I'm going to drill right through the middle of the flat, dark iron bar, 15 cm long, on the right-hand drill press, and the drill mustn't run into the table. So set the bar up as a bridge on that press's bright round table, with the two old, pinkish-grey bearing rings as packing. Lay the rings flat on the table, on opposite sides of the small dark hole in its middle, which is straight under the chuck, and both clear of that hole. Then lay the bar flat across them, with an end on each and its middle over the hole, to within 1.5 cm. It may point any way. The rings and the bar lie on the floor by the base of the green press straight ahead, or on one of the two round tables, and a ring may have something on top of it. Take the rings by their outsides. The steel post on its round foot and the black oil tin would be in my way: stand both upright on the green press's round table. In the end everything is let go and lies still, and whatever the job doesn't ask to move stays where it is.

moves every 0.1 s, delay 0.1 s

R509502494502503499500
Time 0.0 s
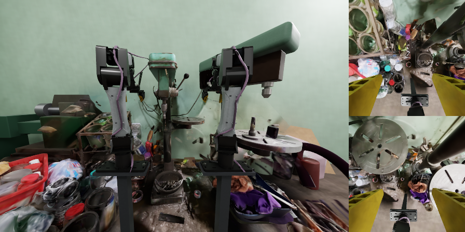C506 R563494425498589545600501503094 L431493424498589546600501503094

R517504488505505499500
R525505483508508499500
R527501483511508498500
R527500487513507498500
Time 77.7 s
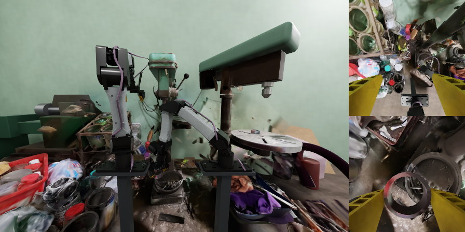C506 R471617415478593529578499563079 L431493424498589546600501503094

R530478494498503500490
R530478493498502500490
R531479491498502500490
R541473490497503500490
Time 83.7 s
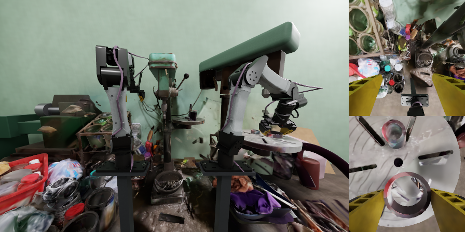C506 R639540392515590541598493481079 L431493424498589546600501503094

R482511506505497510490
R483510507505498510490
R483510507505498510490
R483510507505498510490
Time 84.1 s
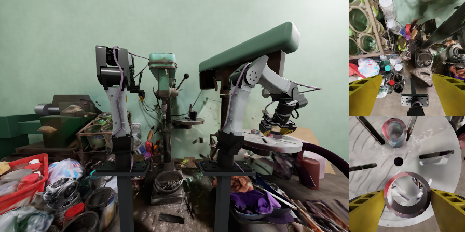C506 R639540392514590541598493482079 L431493424498589546600501503094

R483510507505498509490
R484508506505498508490
R489503505504499506490
R495499504503499503490
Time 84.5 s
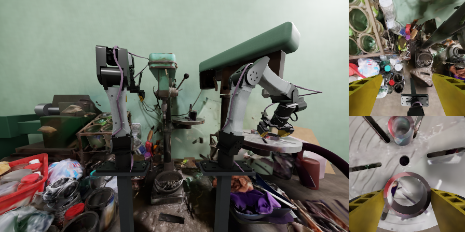C506 R636543393508590543598500483079 L431493424498589546600501503094

R499498503
R501498501
R502498500
R502498500
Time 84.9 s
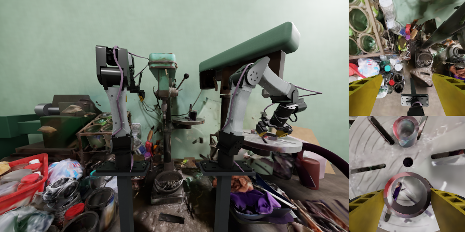C506 R634543394505589545599503483079 L431493424498589546600501503094

R502498500
R502500499498500499490
R503503499497500499490
R503504499496500500490
R503505499495500500490
R504503498495500499490
R505500498496501498490
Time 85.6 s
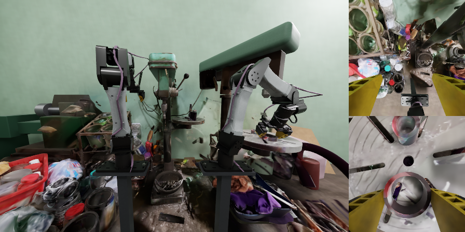C506 R634545393504590544599504483079 L431493424498589546600501503094

R504500498496501498516
R504500498496501498516
R504500498496500498514
R501503498496500499500
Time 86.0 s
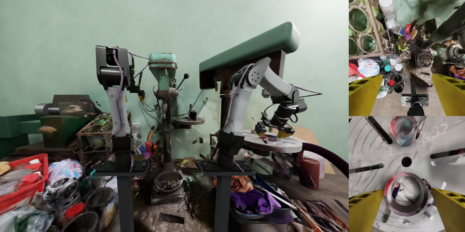C506 R636544394505589544599502483094 L431493424498589546600501503094

R498505497496500500500
R498505496496501501500
R498500496497501501500
R498494497
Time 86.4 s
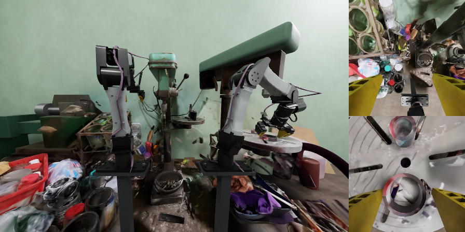C506 R636544394506590543599501484094 L431493424498589546600501503094

R498487498
R498482499
R489480501499499501500
R480480502500497501500
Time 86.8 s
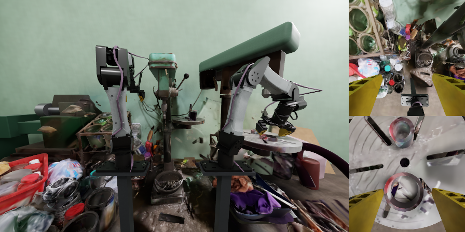C506 R637541393506591542599501483094 L431493424498589546600501503094

R470481504500496501500
R464483505501495501500
R459490505501494502500
R457496505500493504500
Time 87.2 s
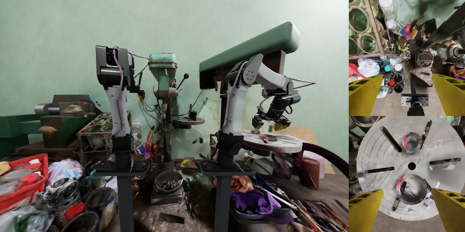C506 R630534395508590542599498487094 L431493424498589546600501503094

R457498505500493505500
R458497506501493504500
R457497506501492504500
R457497506501492503500
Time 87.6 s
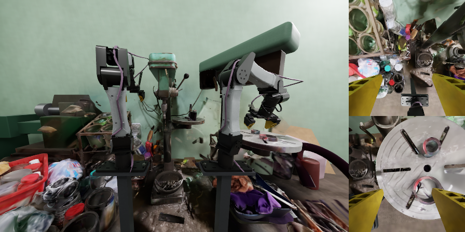C506 R619532398504590543600498495094 L431493424498589546600501503094

R458498507501492504500
R458500507501492504500
R458500507501492504500
R458501507501493505500
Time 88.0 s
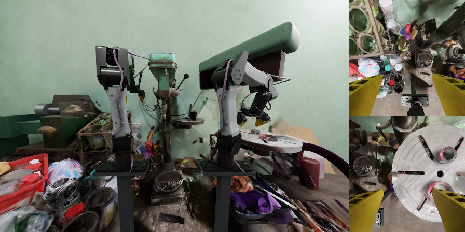C506 R608530400501590543600497504094 L431493424498589546600501503094

R458502506501493505500
R459503506500493505500
R458505506500493505500
R459506506500492505500
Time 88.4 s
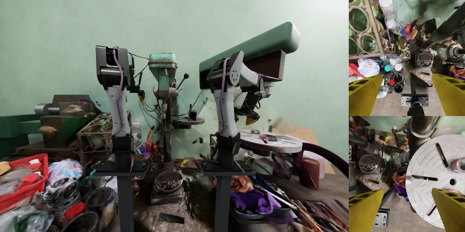C506 R596529404496590544599497514094 L431493424498589546600501503094

R457511506499491504500
R455515506499491504500
R454517507498490503500
R471513504499494502500
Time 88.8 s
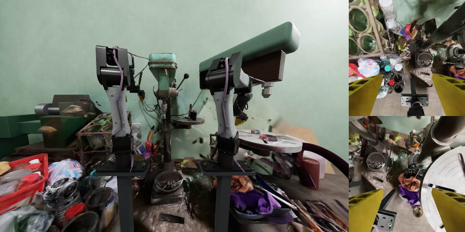C506 R582531406488590543596500527094 L431493424498589546600501503094

R477517504499495501495
R476523505499494501495
R469530505499491501500
R477522504500493500500
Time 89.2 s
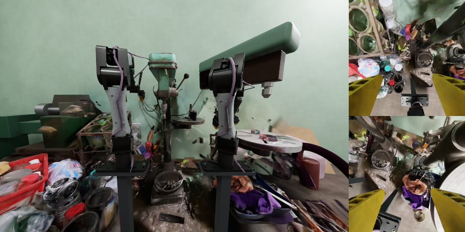C506 R572536408483590540593501537090 L431493424498589546600501503094

R482523505500495499500
R483527506501494498500
R476535506500491499500
R484527504500494499500
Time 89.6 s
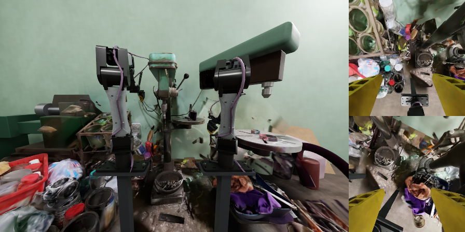C506 R563544409479591537589502546089 L431493424498589546600501503094

R486526505501495499493
R485530506501494498493
R479539504499491499500
R485530503499494499500
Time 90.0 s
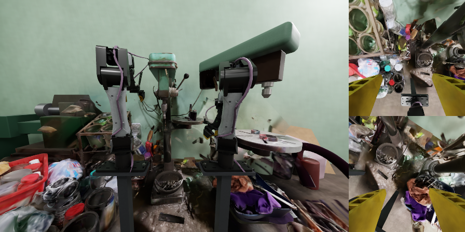C506 R557553409476591534584502555083 L431493424498589546600501503094

R487529504501495499500
R486530505502494498500
R480539502500492498500
R486529502500495498500
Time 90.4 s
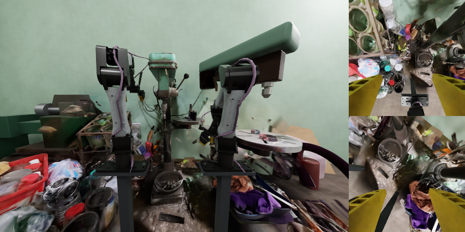C506 R550563409474592529578503562083 L431493424498589546600501503094

R487528503502495498493
R485529505503495498493
R479538501501492498500
R485528500501495499500
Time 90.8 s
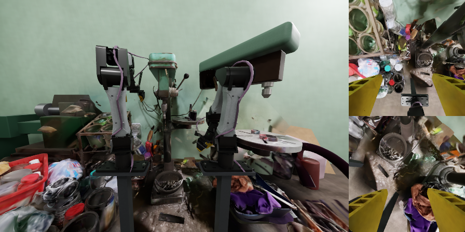C506 R544573409473593525572503569077 L431493424498589546600501503094

R486526503503495499500
R484527504504494499500
R477535499502492498500
R484526498501495499500
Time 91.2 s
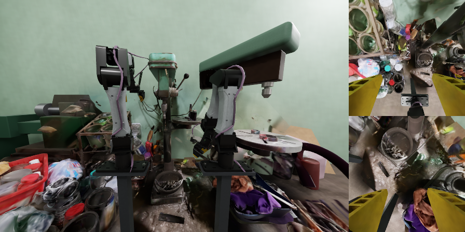C506 R538582408472594521566503575077 L431493424498589546600501503094

R486521502503496499495
R486520504504496500495
R483526499502495499495
R481528495501494499500
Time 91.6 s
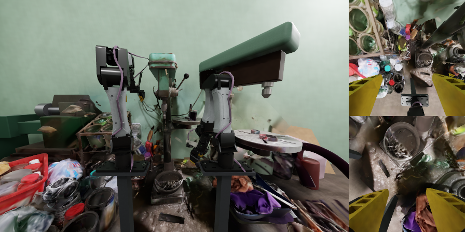C506 R532590407471594518560503580072 L431493424498589546600501503094

R481527496502494499500
R481526498503494500500
R481526499504494500500
R480525502504495501500
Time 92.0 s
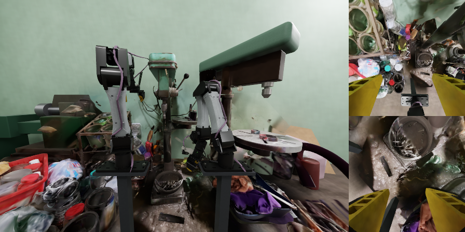C506 R526600403472595513552504585070 L431493424498589546600501503094

R479525503504495501500
R479525502504495501500
R480526500504495501500
R481526497503495501500
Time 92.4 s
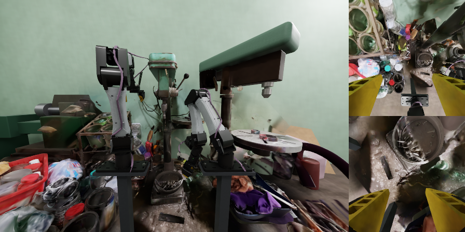C506 R519609402471595512544503590070 L431493424498589546600501503094

R482526496503495502500
R482526495503495502500
R483526494502495502500
R483527492502495502500
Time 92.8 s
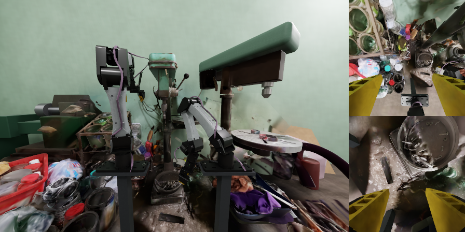C506 R513618400469594511537502593070 L431493424498589546600501503094

R484526489502496503500
R485526487502496503500
R486525484501496503500
R485524484502496503500
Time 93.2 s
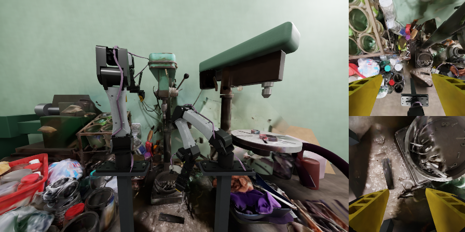C506 R506627397466593510530501595070 L431493424498589546600501503094

R486522481502496504500
R486521479502496505500
R489519477502497505500
R489518478502497505500
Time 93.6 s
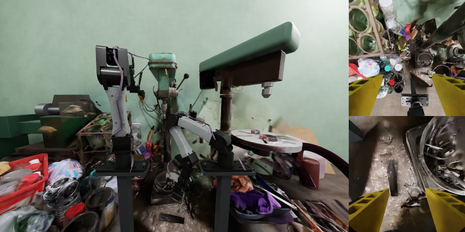C506 R501635390462592508523501597070 L431493424498589546600501503094

R493511486502499504500
R494509488502500505500
R495508489502501504500
R496510487501500504500
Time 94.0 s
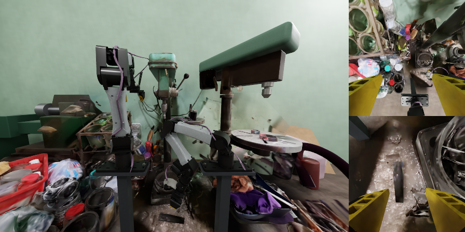C506 R497639385457590508519501598070 L431493424498589546600501503094

R499508487
R501507491
R502507494501502502500
R503508494
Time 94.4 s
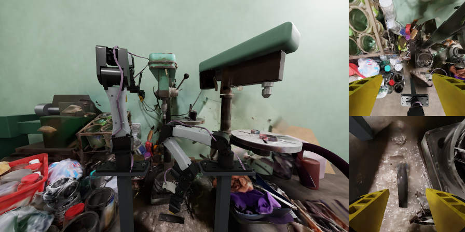C506 R495642381455589507517501598070 L431493424498589546600501503094

R505508493
R505507494500501501500
R504507494
R505506495
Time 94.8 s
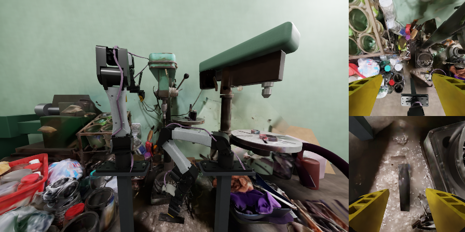C506 R494644380453588508518501598070 L431493424498589546600501503094

R506504495
R506502497
R507501498
R507501498
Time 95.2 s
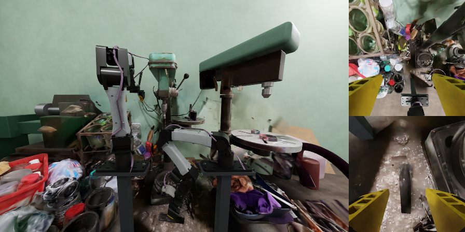C506 R493645379453588508518501598070 L431493424498589546600501503094

R508501497
R508501497
R507501497
R504500498
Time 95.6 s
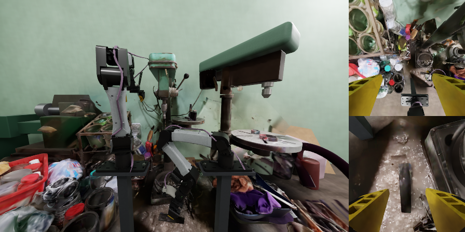C506 R494646379453588508518501598070 L431493424498589546600501503094

hold
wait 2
R499507498
R499515497
R498523495
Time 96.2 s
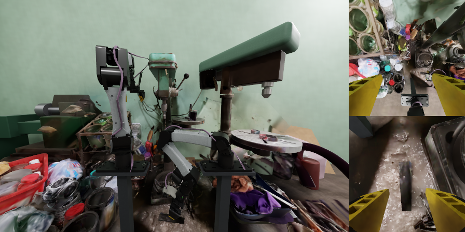C506 R495646378453588508518501598070 L431493424498589546600501503094

R497524496
R496517498
R496513500
R497512502
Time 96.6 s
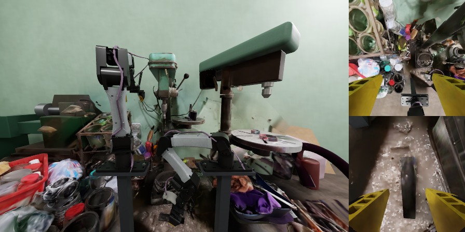C506 R495653377454588508518501598070 L431493424498589546600501503094

R497512502
R499512501
R499511501
R499509500
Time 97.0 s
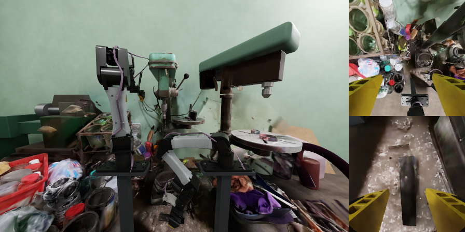C506 R495656377453588508518500598070 L431493424498589546600501503094

R498508501
R497508501
R497509501
R500509500
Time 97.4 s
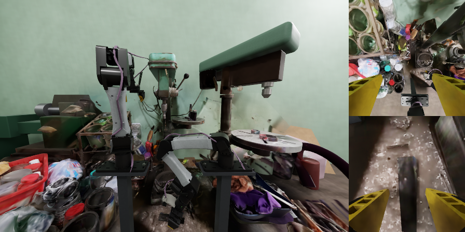C506 R493658377452587509518500598070 L431493424498589546600501503094

R502507499
R503505499
R502504499
R501504500
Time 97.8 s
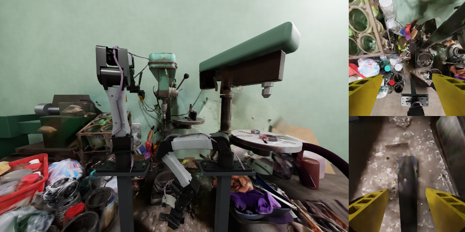C506 R493659377452587509518500598070 L431493424498589546600501503094

R501504500
R501503500
R502502499
hold
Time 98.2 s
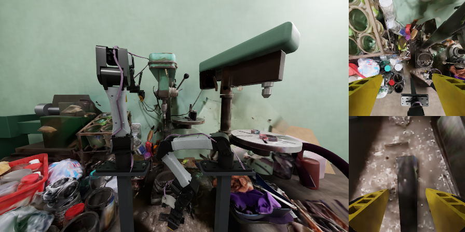C506 R493660377453588508518500598070 L431493424498589546600501503094

hold
R501500500500499499460
R500500500500499499460
R500500499500499499460
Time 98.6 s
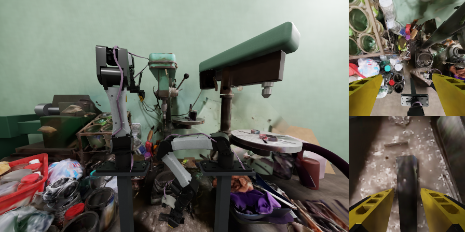C506 R493660378453588509518500598043 L431493424498589546600501503094

R500500500500499500476
R500500500500499500476
R500500499500499500476
R499496500
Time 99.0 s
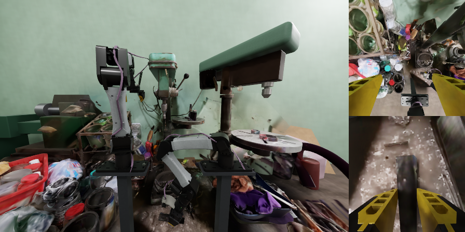C506 R494660377453588509518500598034 L431493424498589546600501503094

R498493500
R497488500
R496483501500500501490
R495474506
R491466513501500504490
R491455524502500504490
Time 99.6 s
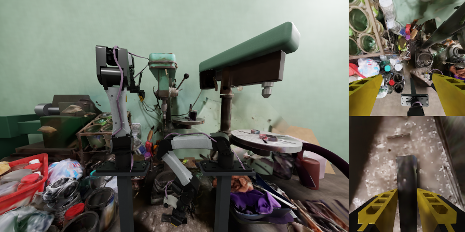C506 R498657376458590506518502598034 L431493424498589546600501503094

R492448533502500505490
R499442539502500504490
R506440540502499503490
R514439537502500502490
